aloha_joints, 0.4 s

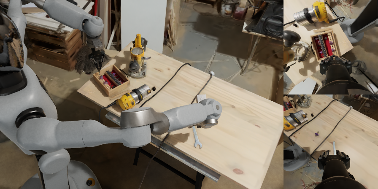R joints 41 58 -115 52 73 -17 -56, 656 -307 67, 17 31 -93, 89 -46 1, 36. L joints 113 40 -60 -106 -37 28 61, 414 283 87, -2 -1 -100, -99 13 1, 11. Camera 71 -817 1185, 32 56 -76, 87 -50 0
[1.977, 0.691, -1.041, -1.854, -0.643, 0.480, 1.058, 0.11, 0.718, 1.010, -2.012, 0.913, 1.282, -0.290, -0.983, 0.35]

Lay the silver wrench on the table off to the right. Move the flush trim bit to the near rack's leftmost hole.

[1.967, 0.701, -1.026, -1.854, -0.650, 0.475, 1.050, 0.00, 0.845, 0.841, -1.865, 1.393, 1.413, -0.511, -0.610, 0.41]
